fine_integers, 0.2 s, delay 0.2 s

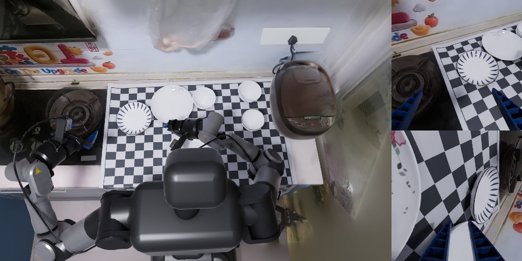R 398 98 66, 27 70 -66, 23 62 75, 25. L 345 413 231, 76 -32 -57, -37 -93 1, 101. Camera -46 -37 1206, 35 0 -94, -4 -100 -1
39841,9782,6602,4838,26826,12179,2535,34456,41336,23139,25781,-4909,13490,10100

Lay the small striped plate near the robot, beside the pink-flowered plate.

41968,15430,6247,5847,26322,12276,2634,34456,41336,23139,25781,-4909,13490,10100
